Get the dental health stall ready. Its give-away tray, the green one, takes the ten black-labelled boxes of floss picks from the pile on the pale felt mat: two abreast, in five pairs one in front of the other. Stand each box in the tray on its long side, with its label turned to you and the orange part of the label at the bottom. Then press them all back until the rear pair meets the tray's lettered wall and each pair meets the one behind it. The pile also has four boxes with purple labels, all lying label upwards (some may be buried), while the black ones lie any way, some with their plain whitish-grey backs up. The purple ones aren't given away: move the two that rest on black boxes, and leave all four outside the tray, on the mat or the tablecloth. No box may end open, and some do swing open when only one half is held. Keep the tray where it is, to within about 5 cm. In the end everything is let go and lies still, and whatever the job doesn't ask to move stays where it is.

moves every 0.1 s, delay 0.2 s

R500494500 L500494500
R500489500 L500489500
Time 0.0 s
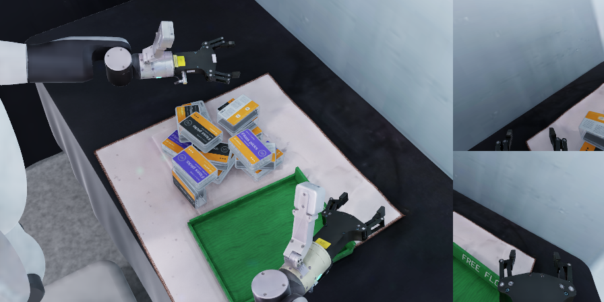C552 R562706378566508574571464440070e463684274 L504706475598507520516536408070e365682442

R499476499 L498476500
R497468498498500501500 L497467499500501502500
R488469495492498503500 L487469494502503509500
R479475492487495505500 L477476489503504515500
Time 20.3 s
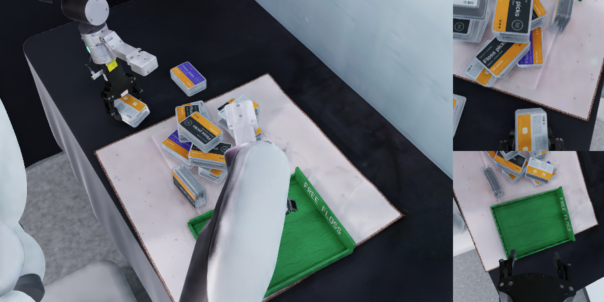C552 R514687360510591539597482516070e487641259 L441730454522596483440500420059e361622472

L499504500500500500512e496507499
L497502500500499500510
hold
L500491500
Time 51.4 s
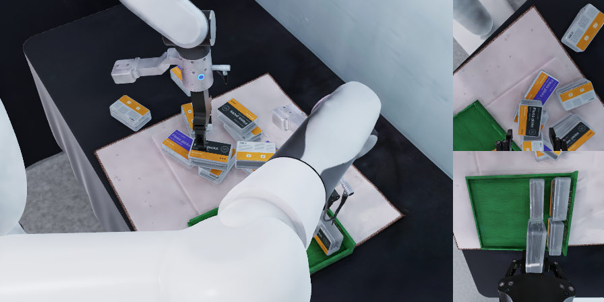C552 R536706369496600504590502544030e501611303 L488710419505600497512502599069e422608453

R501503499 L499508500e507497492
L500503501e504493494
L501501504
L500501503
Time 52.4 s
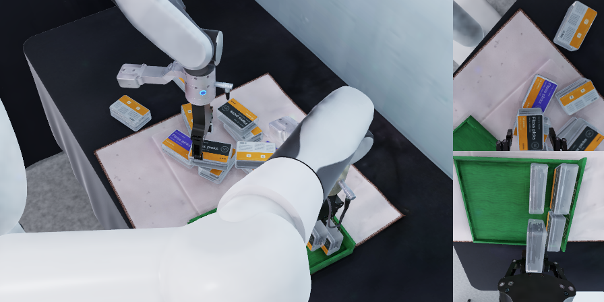C552 R538708366500600500588500548030e501611304 L486716419501600501520499598069e427610449

R497533500 L498525500
R498530500 L499518500
R498519500 L500509500500499500460
R498509499 L499504500500499500460
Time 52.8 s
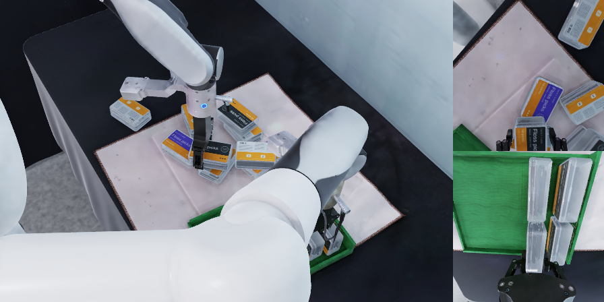C552 R538720367500600500588500548030e502617306 L487725419500600501519499598069e428616448

R500502500500499500514 L500501501501500500460e502496497
R500501501500499500509 L499501501501500500460e502496497
R500500500500500500507 L499495501501500500460
L499490501500500500460
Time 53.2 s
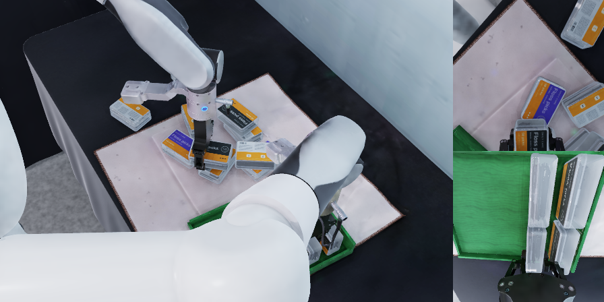C552 R538724367500600500588500548034e502620307 L487727419501600501519499598057e429616447

R500491499 L501477501
R500483499 L501467500500501499490
R499471503502502500500 L507468498501507493490
R497464506503504501500 L510474496501511488490
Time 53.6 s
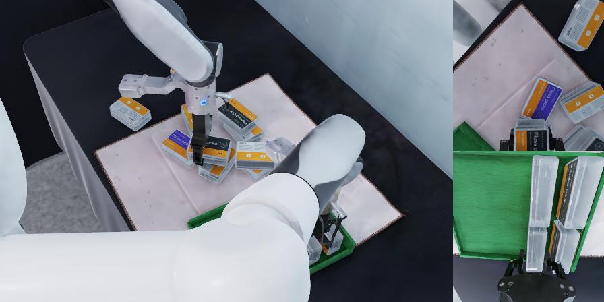C552 R537722367499600500587501549038e502619307 L486721419500600500519500598057e427612448

R492465512505507502500 L514481490502518480490
R488470516507509503500 L519486487504524474490
R483470520509512506514 L520487482509528470490
R480468524511515508515 L523486481513530466490
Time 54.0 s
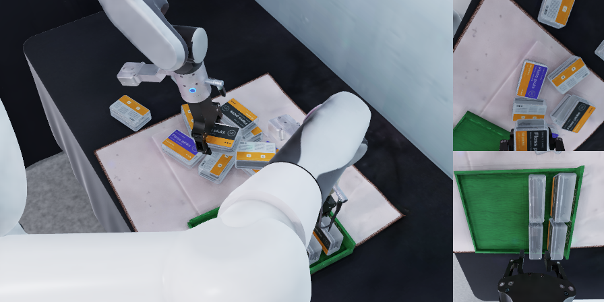C552 R534710370497600505591501542038e501613303 L493711417524597502538488592057e422607453

R479467526511515508510 L521488479518529466490
R479467525510515509500 L520489481521526465490
R479468525510514509500 L519491479524523467490e515526493
R479469524509514509500e500508488 L518493481526519468490e519536490
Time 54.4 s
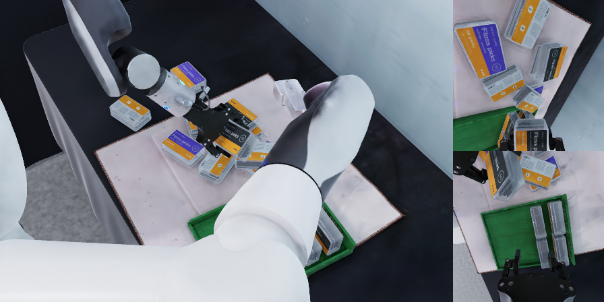C552 R527699378489598518597506524052e501612298 L504704412565576503555450567057e418607456

R482475519507511509500 L515497483522512474490
R485481516506508508500 L512499488519508479490
R491488510504506505500 L509499490513505486490e507527494
R494493505502503503500 L504501495508502493490e499523501
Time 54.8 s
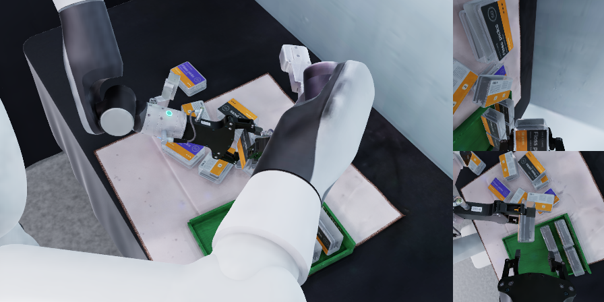C552 R518686389480592534598519505052e501614294 L514698404595532502531408524057e425619451

R497497501e499493500 L502501500502500497490
Re499492500
R502499499
R500499500
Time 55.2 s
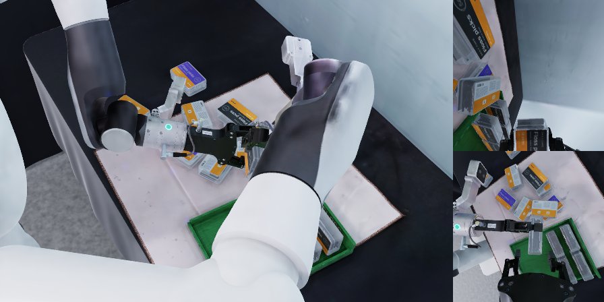C552 R515683391478590538597523502052e501614293 L515698402597523501522403513057e427626450

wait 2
R499504502
R498508505
R495518508
R494524511
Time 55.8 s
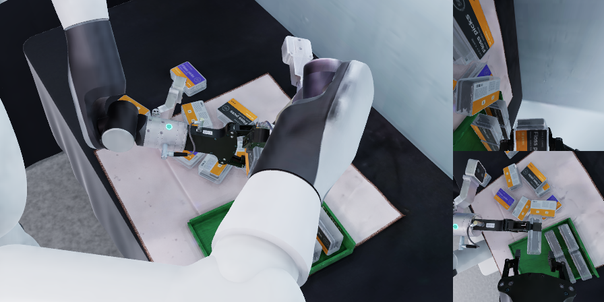C552 R516684391479590538597522502052e501614294 L516698402597522501522403513057e427626450

R494521508500500501489e501502509
R495514506500500501489e500497507 Le497504503
R500506501499500499460 Le497505503
R500501501500500500460 L499502501
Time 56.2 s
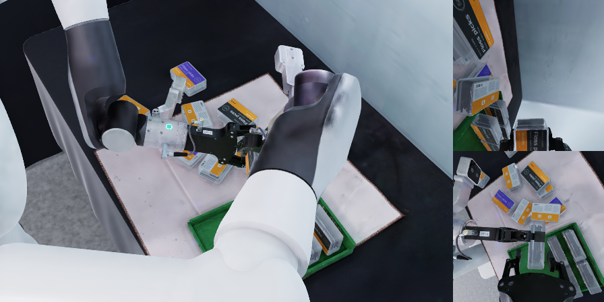C552 R513692395478590538597523502046e501616297 L516698402598522501522403513057e427626450

R500500500500500500470
R499499500500500500472
R499499500500500500472e499491502 L500501500500500501514
R499499500500500500472e498489502 L500501500500500501514
